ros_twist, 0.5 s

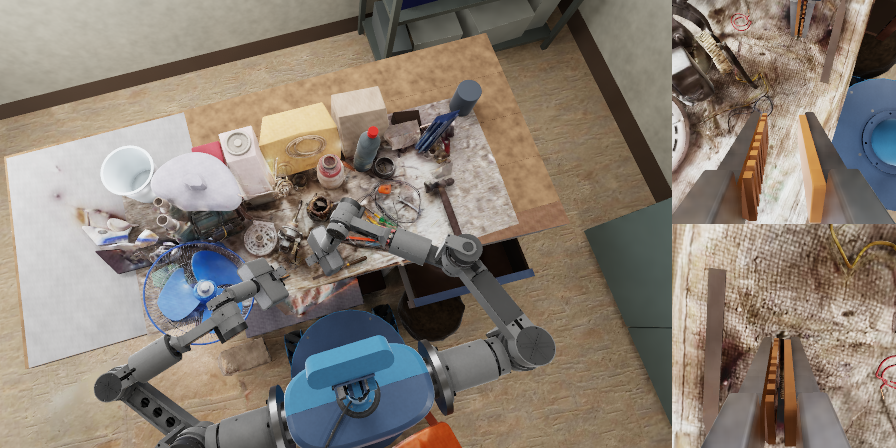R 383 1 39, -5 23 -97, 98 21 0, 2. L 359 116 119, 19 -50 -85, -94 -34 -1, 14. Camera 175 3 1348, 23 -7 -97, -28 -96 0

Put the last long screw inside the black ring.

right_twist: {linear: {x: 0.052, y: -0.067, z: 0.081}, angular: {x: 0.06, y: 0.00, z: -0.36}}
right_gripper: {position: 0.000}
left_twist: {linear: {x: 0.000, y: 0.000, z: 0.000}, angular: {x: 0.00, y: 0.00, z: 0.00}}
left_gripper: {position: 0.013}
